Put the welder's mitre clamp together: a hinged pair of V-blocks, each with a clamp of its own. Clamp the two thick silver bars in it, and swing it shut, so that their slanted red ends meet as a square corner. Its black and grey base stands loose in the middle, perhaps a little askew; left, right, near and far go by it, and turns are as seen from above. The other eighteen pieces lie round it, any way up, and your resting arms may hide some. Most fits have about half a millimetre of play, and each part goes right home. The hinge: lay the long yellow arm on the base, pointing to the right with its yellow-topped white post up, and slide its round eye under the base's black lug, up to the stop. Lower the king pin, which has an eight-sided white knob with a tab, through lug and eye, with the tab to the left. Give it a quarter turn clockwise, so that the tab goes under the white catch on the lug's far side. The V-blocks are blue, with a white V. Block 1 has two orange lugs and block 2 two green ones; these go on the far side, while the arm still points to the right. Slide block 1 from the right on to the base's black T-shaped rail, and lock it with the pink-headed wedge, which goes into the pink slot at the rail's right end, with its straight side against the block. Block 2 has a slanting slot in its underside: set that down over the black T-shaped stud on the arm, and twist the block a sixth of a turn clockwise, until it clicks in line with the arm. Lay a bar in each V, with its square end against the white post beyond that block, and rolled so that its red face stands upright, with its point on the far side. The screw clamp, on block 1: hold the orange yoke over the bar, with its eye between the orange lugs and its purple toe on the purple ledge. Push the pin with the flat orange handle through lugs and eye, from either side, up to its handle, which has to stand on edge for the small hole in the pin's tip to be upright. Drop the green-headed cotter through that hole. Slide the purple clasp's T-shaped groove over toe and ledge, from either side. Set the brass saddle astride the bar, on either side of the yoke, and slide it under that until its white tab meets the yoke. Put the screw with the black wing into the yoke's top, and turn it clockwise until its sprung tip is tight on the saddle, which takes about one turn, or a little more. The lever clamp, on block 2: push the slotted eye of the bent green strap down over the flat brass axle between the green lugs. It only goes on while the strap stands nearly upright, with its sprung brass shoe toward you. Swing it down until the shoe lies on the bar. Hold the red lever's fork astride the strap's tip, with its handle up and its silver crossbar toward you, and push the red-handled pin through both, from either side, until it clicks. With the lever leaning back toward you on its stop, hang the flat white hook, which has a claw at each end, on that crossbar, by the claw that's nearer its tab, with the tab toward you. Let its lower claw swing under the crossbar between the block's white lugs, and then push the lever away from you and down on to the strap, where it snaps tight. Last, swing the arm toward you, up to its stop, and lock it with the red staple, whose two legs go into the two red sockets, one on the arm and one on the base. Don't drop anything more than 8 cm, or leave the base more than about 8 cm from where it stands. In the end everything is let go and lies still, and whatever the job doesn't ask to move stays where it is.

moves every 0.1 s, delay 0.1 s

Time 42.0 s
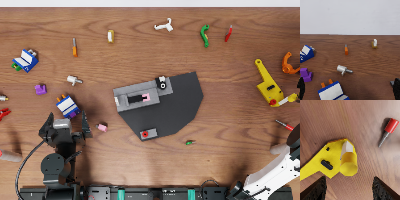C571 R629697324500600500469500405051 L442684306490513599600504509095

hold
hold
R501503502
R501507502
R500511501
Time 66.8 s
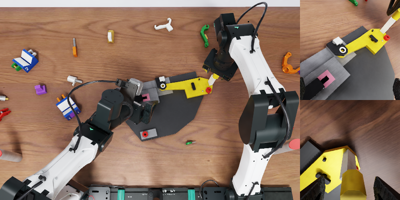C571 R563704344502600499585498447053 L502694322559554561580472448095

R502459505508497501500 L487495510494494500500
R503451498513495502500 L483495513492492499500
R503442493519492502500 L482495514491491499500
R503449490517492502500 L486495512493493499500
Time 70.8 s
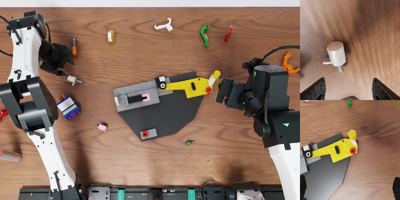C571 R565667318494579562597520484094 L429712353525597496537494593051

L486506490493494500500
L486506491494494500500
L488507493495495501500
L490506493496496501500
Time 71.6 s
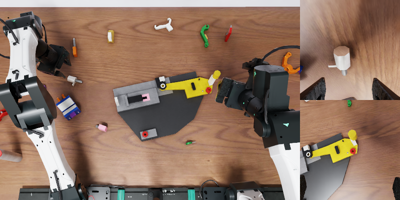C571 R565667318494579562597520484094 L427712353525597494534497594051

L493505493496498501500
L493505493496498501500
L493506493496498501500
L493506493496498501500
L493505493496498501500
L493506493496498501500
L493506493496498501500
L493505493496498501500
L493506493496498501500
L493506493496498501500
L493506493496498501500
L493505493496498501500
L493506493496498501500
L493505494497498500500
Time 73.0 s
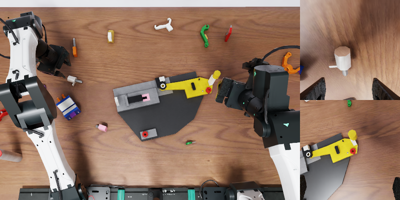C571 R565667318494579562597520484094 L427713352525597494534498594051

L493504494497498500500
L494504494497498500500
L495504495497498500500
L495504495497498500500
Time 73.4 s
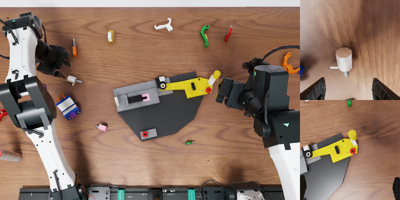C571 R565667318494579562597520484094 L427713352525597493533498594051

L495504495497498500500
L495503495
L495503496
L495503497
L496502497
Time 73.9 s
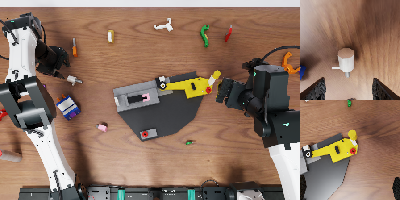C571 R565667318494579562597520484094 L426713351525596492532499595051

L496502497
L497502497
L498507497
L499514496
L500519495498498501500
L501521492497497500500
L502515492497498500500
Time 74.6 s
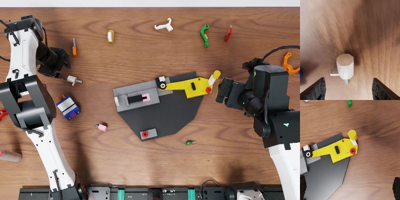C571 R565667318494579562597520484094 L426718351525596493531499595051

L502511493497498500500
L502509495
L502508495
L503509494
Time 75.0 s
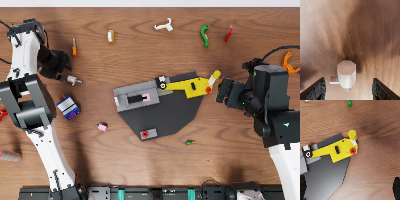C571 R565667318494579562597520484094 L426720351525596492530500596051

L504511494
L504510494
L504509494
L503509495
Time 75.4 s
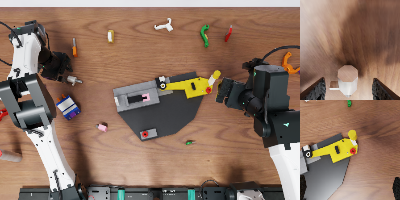C571 R565667318494579562597520484094 L426722351526596492529500596051

L503507495
L503506494
L503505494
L503505494
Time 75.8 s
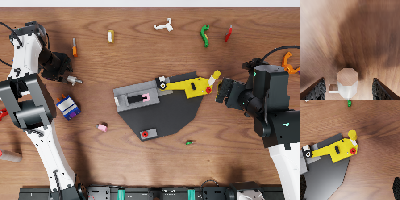C571 R565667318494579562597520484094 L426723351526596492529500596051

L503504495
L502504495
L502503496
L502503495
L502503496
L502504495
L502504496
L502503495
L502503495
L502504495
L502504495
L503503495
L503503495
L502503495
L502503495
L503503495
L503503495
L502503495
L502503495
L502503495
L502503495
L504504497499501500500
L505502500
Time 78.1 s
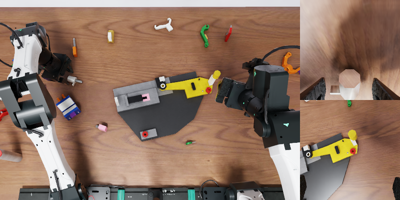C571 R565667318494579562597520484094 L427724350526596491529501596051

L504501501
L504500501
L504500501
L504500501
L504500501
L504500501
L503500501
hold
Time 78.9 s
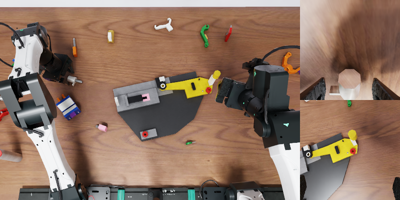C571 R565667318494579562597520484094 L428724350526596491529501596051

hold
hold
hold
L499500500501500501460
L500500500500500501460
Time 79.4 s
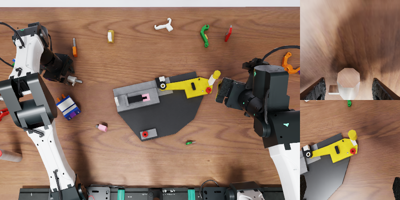C571 R565667318494579562597520484094 L428724350525596491529501596029

L500500499500501500471
L500499498500501500479
L500500498500501500479
L500500498500501500479
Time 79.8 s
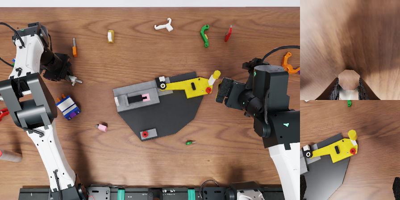C571 R565667318494579562597520484094 L427724350525596492529501596022

R499503502500499501500 L500491498
R497506503500497502500 L500483498
R495509504499494503500 L500469501501501501490
R493512504499491503500 L500455505504502502490
R491513505499488504500 L506450516511506507490
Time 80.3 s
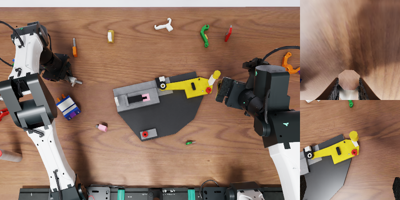C571 R565668319491577563596523486094 L428719349525596488529504595022

R490516505498486504500 L512449521515510511490
R489517505499484505500 L519446524518514515490
R487518505499483506500 L522443525520515517490
R488514503499486505500 L512454518517511513490
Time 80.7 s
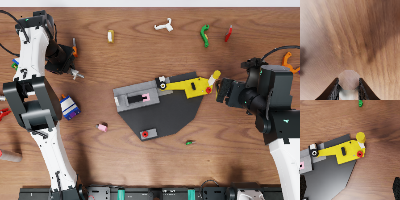C571 R563672321480576562596528497094 L435709355513599498540497591022

R487512503500484506500 L513458512514510513490
R487512503502482507500 L516463508513511514490
R489512502501485506500 L512470504510509512490
R488512500503483507500 L521468503510510513490
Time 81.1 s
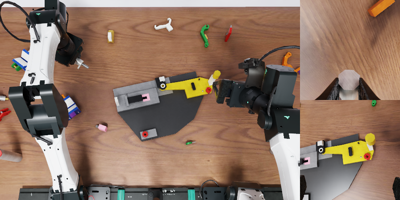C571 R562675322468573560594533509094 L441701359502600510550491586022

R488510501505481508500 L524466503512511514490
R489509500504483508500 L520469502511509513490
R488509499505482508500 L524468498511510514490
R488508499508482509500 L525470497512509515490
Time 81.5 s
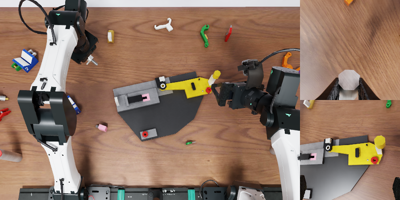C571 R560677323455566560589539524094 L451695361492598520561489579022

R489508499507483508500 L521473497510508514490
R490510497507483509500 L525474495510508514490
R491510497510483509500 L527476494512508515490
R492509497509485509500 L524477493511507514490
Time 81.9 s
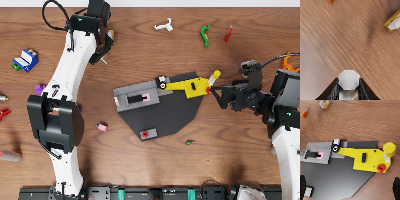C571 R560679324443557560582541539094 L462692360482594530571492570022

R492510494509485509500 L527478490512507514490
R493510494510486509500 L526480491513506514490
R493511494509487508500 L523481490512505514490
R493511493507488508500 L525483488513506514490
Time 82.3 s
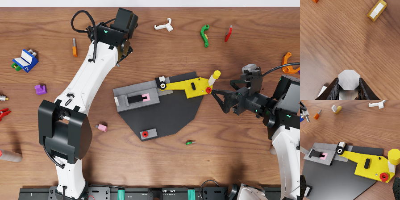C571 R560682324434546559575542551094 L475691357474588540579495561022

R494510493507489508500 L526485488514506514490
R495509493507491507500 L522485487513505513490
R495509492506492506500 L524486487514506512490
R495508492505492506500 L524487487516506512490
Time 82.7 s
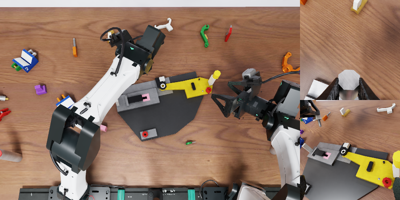C571 R560685322428538558569540560094 L487692353469579552585499552022

R496508493504493505500 L521487487515506511490
R496508493504494505500 L522489485515506512490
R496507493504495505500 L522490485516507512490
R496506494503495505500 L518490486515506511490
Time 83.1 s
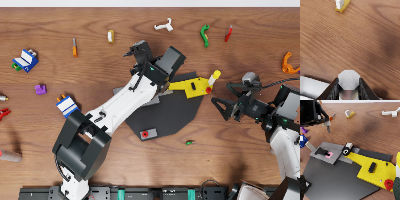C571 R560686321425533558566538564094 L499695348468568566590500544022

R496505495501496504500 L519491485516507511490
R497504496500496503500 L520492486518508511490
R497503497500497503500 L515491487515507511490
R498503498499497503500 L513492487515506511490
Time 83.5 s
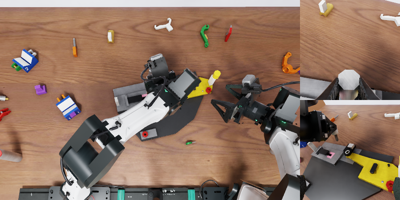C571 R559687321424531557565538566094 L510698343472555579594499534022

R498502498499498503500 L511491492516505509490
R498502498499498502500 L509494492514505510490
R498502498499498502500 L502496493508503511490
R498502498499498502500 L500499496509502511490
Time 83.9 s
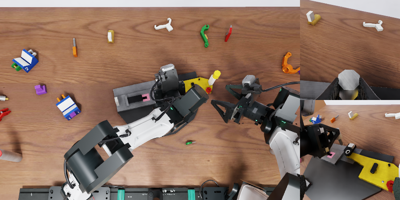C571 R559687320423531557564538566094 L516697341477542588596496527022

R498502498499498502500 L501501498511502509490
R498502498499498502500 L501506497509502510490
R498502498499498502500 L496512496504501512490
R498502498499498503500 L494512497502500511490
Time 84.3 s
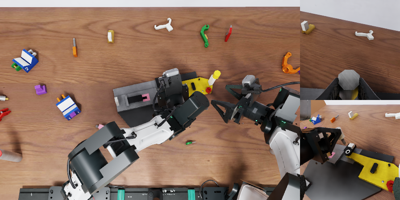C571 R559687320423531556564539566094 L519697341480530593597493523022

R498501499 L493511498501500509490
L495511498501500508490
L495512498501500507490
L495510498500499507490
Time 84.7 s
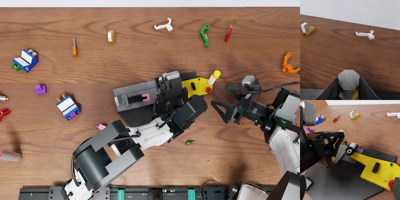C571 R559688320422530555563540567094 L519700341480527594597495522022

L495507498499499507490
L495504498499499505490
L496502498500499505490
L496502498500499505490
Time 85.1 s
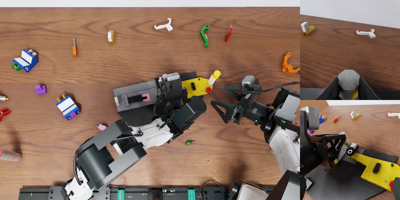C571 R559688320422529555562540567094 L518701341479527594597496523022

L496502498499499505490
L496503498499499504490
L496503499499499504490
L497502499500500504490
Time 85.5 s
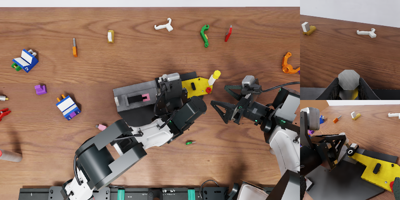C571 R559688320422529555562540567094 L518701341479527594597497523022

L497502499500500504490
L496502499500499504490
L496503498499499504490
L496503499499499504490
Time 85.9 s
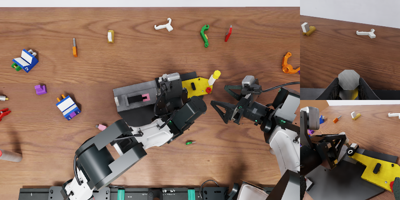C571 R559688320422529555562540567094 L518701341479527594597497523022

L496503499499499504490
L496502499500499503490
L497502499500499503490
L496502499500499503490
L496502499500499503490
L497502499500499504490
L496502499500499503490
L496502499500499503490
L497502499500499503490
L497502499500499503490
L497502499500499503490
L496502499500499503490
L497502499500499503490
L497502499500500503490
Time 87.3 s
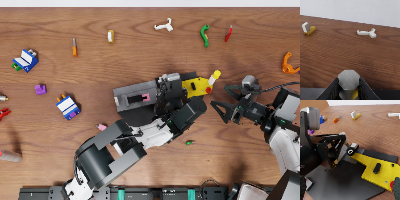C571 R559688320422529555562540567094 L518701341479527594597498523022

L497502499500500503490
L497505499
L496509499498500502490
L496509499
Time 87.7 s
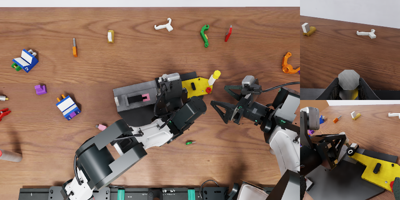C571 R559688320422529555562540567094 L518701341479527594597497523022

L496511499
L496513499498500501490
L496513499
L497509499
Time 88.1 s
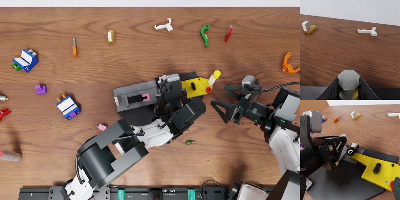C571 R559688320422529555562540567094 L518704341478527594597499523022

L498505500
L498504500
L498504500
L498504500
L498504500
L498504500
L498504500
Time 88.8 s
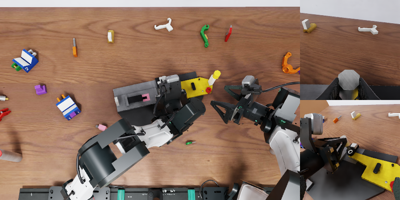C571 R559688320422529555562540567094 L518704341478528594597499523022

L498503500
L498502501
L499500501
hold
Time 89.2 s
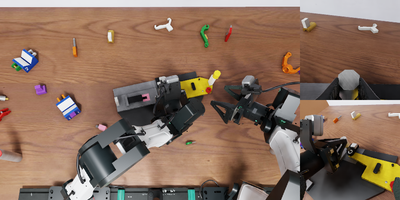C571 R559688320422529555562540567094 L518705340479528594597499522021

L499501501
L498501501
L498502501
L498502501
L498502501
L498502501
L499501501
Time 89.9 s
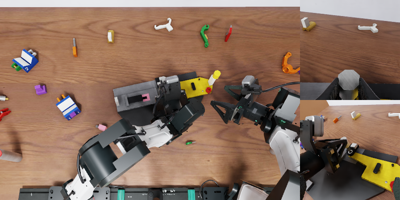C571 R559688320422529555562540567094 L518705340479528594597499522021

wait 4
L498502502
L498503502499499500490
L498502501
L498501502
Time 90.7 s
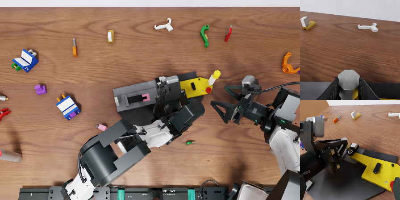C571 R559688320422529555562540567094 L518706340479529593597499522021

L499499502
L499499502
L499499502
L499499502
L499499502
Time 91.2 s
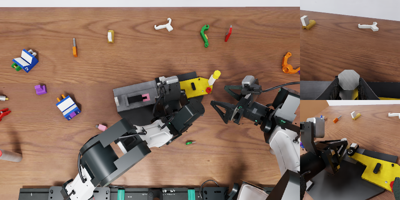C571 R559688320422529555562540567094 L517707340479529593597499522021

L499498502
L499498502
L500498502
L500498502
L500498502
L500498502
L500498502
L500498502
L500498502
L500498502
L501498502
